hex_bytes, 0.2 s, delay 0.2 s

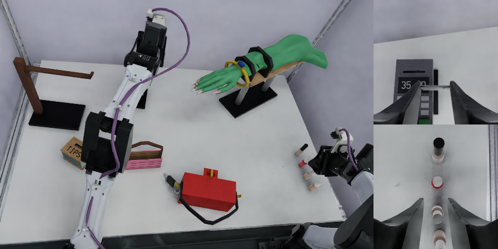R 611 768 457, -8 62 78, 99 0 11, 32. L -8 638 745, 1 42 91, 100 2 -2, 39. Camera 859, 15 80 58, 98 -18 0

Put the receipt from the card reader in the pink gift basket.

800800800800800800A417C48687298128277FCA0D
